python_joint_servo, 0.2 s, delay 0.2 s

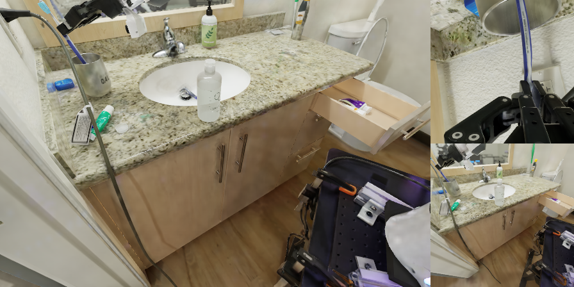R joints -27 58 34 -63 44 148 -79, 912 -5 185, 66 58 -47, -56 80 21, 10. Camera 303 325 366, 32 -63 -71, -88 -48 3
arm.servo_j([-0.463, 1.015, 0.589, -1.105, 0.766, 2.582, -1.373])
arm.gripper.move(0.010)

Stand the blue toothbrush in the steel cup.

arm.servo_j([-0.499, 1.077, 0.638, -1.152, 0.815, 2.661, -1.491])
arm.gripper.move(0.000)
